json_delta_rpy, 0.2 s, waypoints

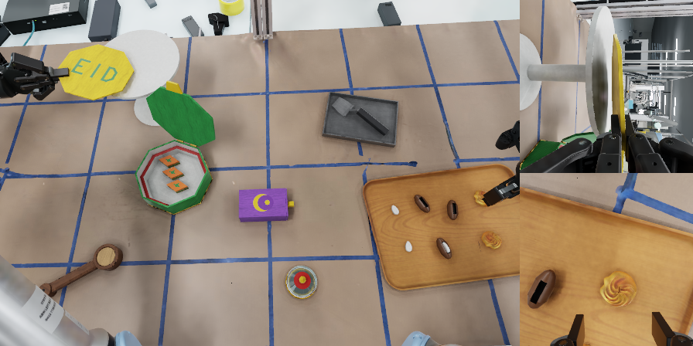R 431 -523 64, 0 0 -100, 38 -92 0, 60. L 707 453 215, 25 -95 -18, 4 -18 98, 4. Camera 180 -19 796, 41 4 -91, -2 -100 -5

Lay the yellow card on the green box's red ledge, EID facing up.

{"right": {"position": {"x": 0.1, "y": 0.0, "z": 0.3}, "rotation": {"roll": 0.0, "pitch": 0.1, "yaw": 0.0}, "grip": 0.69}, "left": {"position": {"x": -50.4, "y": -13.2, "z": 9.2}, "rotation": {"roll": 20.2, "pitch": 6.3, "yaw": 0.5}, "grip": 0.00}}
